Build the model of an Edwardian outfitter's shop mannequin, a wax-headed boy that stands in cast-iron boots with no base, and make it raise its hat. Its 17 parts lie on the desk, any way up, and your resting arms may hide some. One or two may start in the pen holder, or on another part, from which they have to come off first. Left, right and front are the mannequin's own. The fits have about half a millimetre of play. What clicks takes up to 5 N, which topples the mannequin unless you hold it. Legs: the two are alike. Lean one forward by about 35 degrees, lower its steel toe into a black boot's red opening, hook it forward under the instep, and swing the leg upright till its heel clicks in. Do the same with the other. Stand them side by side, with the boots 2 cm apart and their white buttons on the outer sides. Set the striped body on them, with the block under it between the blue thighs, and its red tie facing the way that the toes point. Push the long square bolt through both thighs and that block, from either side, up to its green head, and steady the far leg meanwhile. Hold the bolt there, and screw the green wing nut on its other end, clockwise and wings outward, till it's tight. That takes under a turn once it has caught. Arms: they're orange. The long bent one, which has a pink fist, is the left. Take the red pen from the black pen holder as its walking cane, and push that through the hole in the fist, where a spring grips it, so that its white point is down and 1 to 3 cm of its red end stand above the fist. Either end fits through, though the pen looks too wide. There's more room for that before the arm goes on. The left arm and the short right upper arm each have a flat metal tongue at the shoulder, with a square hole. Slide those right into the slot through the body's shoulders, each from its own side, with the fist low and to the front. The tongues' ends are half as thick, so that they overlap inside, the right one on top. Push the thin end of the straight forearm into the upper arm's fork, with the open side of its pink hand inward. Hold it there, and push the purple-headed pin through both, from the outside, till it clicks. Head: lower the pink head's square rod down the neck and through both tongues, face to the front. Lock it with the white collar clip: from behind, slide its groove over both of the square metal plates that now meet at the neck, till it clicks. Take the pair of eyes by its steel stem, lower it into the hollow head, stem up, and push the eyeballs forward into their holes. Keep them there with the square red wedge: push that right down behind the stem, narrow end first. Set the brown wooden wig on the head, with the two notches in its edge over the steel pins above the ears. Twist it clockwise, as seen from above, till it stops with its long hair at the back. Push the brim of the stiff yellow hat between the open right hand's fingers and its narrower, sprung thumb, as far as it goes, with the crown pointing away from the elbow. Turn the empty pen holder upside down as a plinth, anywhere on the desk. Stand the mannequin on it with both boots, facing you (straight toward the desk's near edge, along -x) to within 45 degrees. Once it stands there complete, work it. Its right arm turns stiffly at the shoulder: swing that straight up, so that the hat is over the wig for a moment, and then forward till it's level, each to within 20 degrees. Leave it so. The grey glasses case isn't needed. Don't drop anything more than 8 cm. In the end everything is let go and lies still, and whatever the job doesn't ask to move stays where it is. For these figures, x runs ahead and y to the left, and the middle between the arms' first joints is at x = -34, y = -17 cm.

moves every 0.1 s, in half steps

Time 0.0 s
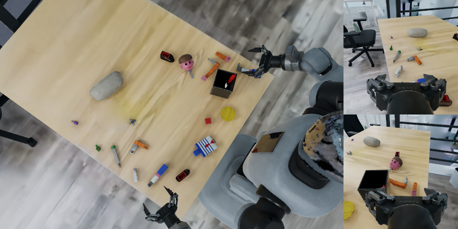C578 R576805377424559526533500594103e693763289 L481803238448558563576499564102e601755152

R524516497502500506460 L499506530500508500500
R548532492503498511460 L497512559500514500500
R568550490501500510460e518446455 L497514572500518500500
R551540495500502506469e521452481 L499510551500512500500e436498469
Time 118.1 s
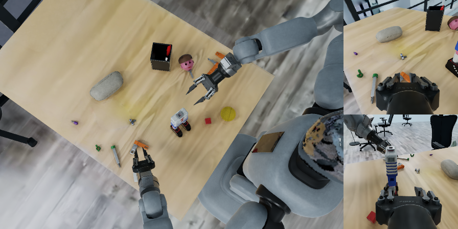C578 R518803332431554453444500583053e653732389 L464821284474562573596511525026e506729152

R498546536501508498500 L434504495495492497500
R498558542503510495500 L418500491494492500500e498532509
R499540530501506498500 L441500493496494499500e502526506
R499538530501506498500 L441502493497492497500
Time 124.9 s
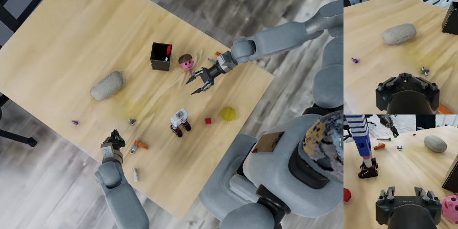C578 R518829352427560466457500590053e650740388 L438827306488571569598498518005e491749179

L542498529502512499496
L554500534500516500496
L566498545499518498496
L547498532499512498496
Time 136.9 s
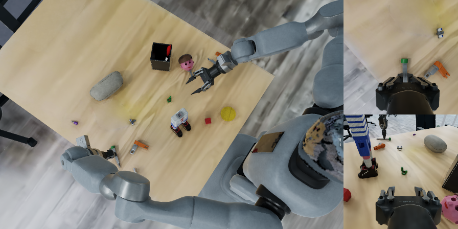C578 R518829352427560466457500590054e650740388 L437838278525596514590472532012e476705236

L502500499499500498489
L499500498500500500489
L500500500500500500489
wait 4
L502482499
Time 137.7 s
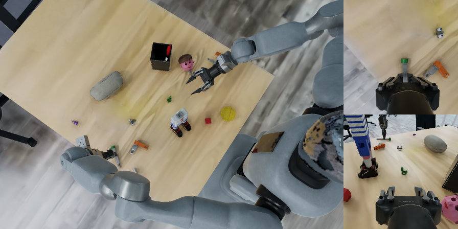C578 R518829352427560466457500590054e650740388 L437837278525596514590472532012e476704236

L502464499
L501460502503510503490
L504468501504520505490
L509482502506530505490e510472518
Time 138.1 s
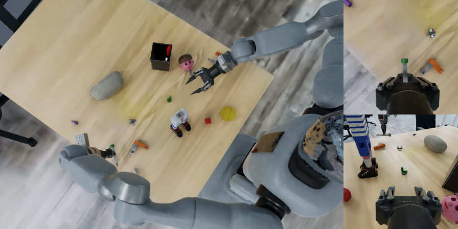C578 R518829352427560466457500590054e650740388 L437830278524596514594474522012e476698235

L507492502506536507490e508482520
L504498499506538507490
L504496501506536507490
L505496503507536508490
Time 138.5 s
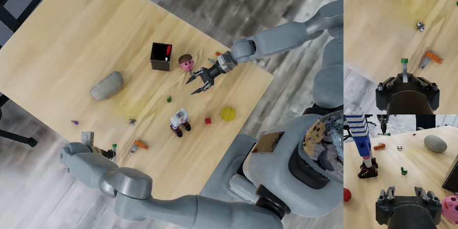C578 R518829352427560466457500590054e650740388 L437830278522597512598479495012e478696238

L506496507509538508490
L507498504506538507490
L506500505506538507490
L504498507506538507490e501494496
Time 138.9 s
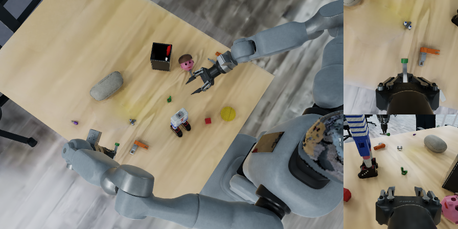C578 R518829352427560466457500590054e650740388 L438829279520597511593485466012e479693239

L503498503506536507490e500494492
L505498509508536506490
L506498507506538507490
L508498506504538505490
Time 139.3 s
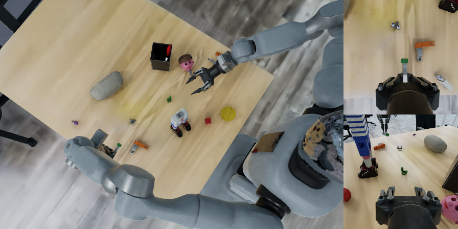C578 R518829352427560466457500590054e650740388 L438829280518598510581491442012e479692239

L506498507506538505490
L504500505506538507490e501494496
L505500503504538507490e500494494
L509498510506536505490
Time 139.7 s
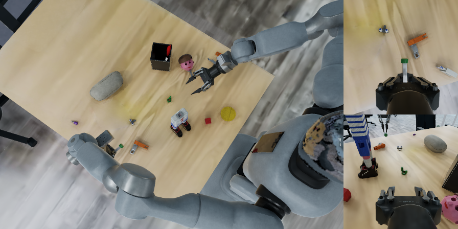C578 R518829352427560466457500590054e650740388 L438829281515598508561497421012e479690240

L507498508506536505490
L506500507506538505490
L507500504503538503490
L507500504503538503490
